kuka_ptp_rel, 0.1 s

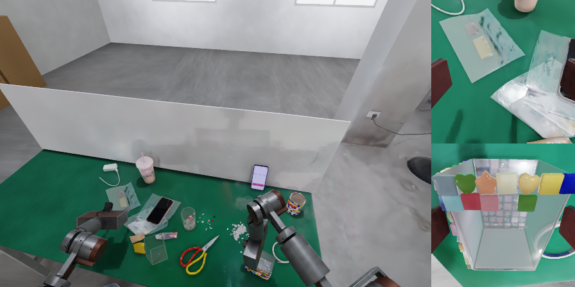R joints 123 -95 -120 -64 6 104 -36, 373 -165 79, -8 -15 -99, 90 -43 0, 84. L joints -80 -89 102 -101 16 45 -20, 545 433 133, 74 2 -67, 3 -100 0, 84. Torso joints 168. Base. Camera 59 -2 950, 75 0 -66, 0 -100 0

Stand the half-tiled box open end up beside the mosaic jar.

R: PTP_REL {A1 -0.22, A2 0.09, A3 -0.03, A4 0.68, A5 0.00, A6 -0.92, A7 0.00}
